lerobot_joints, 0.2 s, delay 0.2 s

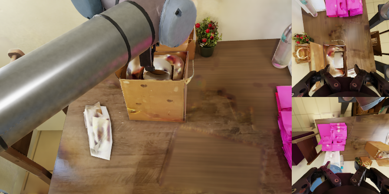R joints 44 -126 110 -94 -70 -40, 378 -373 431, 48 1 -88, 1 100 2, 87. L joints 52 -84 91 -97 -90 -121, 507 86 285, 0 0 -100, -99 11 0, 87. Camera 4 9 814, 57 13 -81, 8 -99 -10
{"right_j1.pos": 44.1, "right_j2.pos": -125.6, "right_j3.pos": 110.0, "right_j4.pos": -94.4, "right_j5.pos": -69.9, "right_j6.pos": -40.2, "right_grip.pos": 99, "left_j1.pos": 52.2, "left_j2.pos": -83.6, "left_j3.pos": 90.8, "left_j4.pos": -97.5, "left_j5.pos": -90.3, "left_j6.pos": -120.9, "left_grip.pos": 99}

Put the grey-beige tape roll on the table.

{"right_j1.pos": 44.1, "right_j2.pos": -125.6, "right_j3.pos": 110.0, "right_j4.pos": -94.4, "right_j5.pos": -69.9, "right_j6.pos": -40.2, "right_grip.pos": 100, "left_j1.pos": 52.2, "left_j2.pos": -81.0, "left_j3.pos": 87.9, "left_j4.pos": -96.8, "left_j5.pos": -90.6, "left_j6.pos": -123.4, "left_grip.pos": 100}
